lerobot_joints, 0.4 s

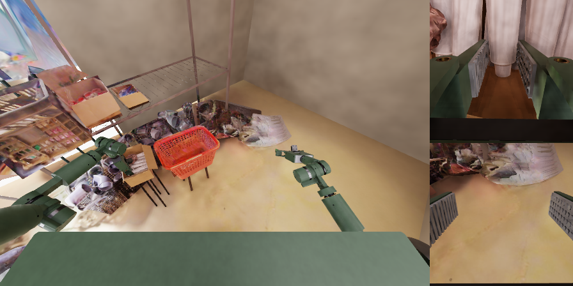R joints 113 -89 73 78 -9 -52 -158, 682 -419 762, 76 -1 -65, -1 -100 0, 85. L joints -120 -68 125 -60 -27 72 37, 603 555 642, 13 9 -99, -81 -57 -16, 29. Torso joints 172. Base. Camera 113 1 1476, 66 1 -75, 0 -100 -1
{"right_j1.pos": 112.8, "right_j2.pos": -88.8, "right_j3.pos": 73.0, "right_j4.pos": 77.8, "right_j5.pos": -8.7, "right_j6.pos": -51.9, "right_j7.pos": -158.4, "right_grip.pos": 100, "left_j1.pos": -120.2, "left_j2.pos": -68.1, "left_j3.pos": 124.9, "left_j4.pos": -59.5, "left_j5.pos": -27.1, "left_j6.pos": 72.3, "left_j7.pos": 36.9, "left_grip.pos": 34, "t1.pos": 172.0, "forward.pos": 0.0, "left.pos": 0.0, "turn_left.pos": 0.0}

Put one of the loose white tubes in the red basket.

{"right_j1.pos": 112.8, "right_j2.pos": -88.8, "right_j3.pos": 73.0, "right_j4.pos": 77.8, "right_j5.pos": -8.7, "right_j6.pos": -51.9, "right_j7.pos": -158.4, "right_grip.pos": 100, "left_j1.pos": -126.1, "left_j2.pos": -70.9, "left_j3.pos": 124.7, "left_j4.pos": -48.3, "left_j5.pos": -30.9, "left_j6.pos": 71.4, "left_j7.pos": 42.2, "left_grip.pos": 27, "t1.pos": 172.0, "forward.pos": 0.1, "left.pos": 0.0, "turn_left.pos": -0.1}
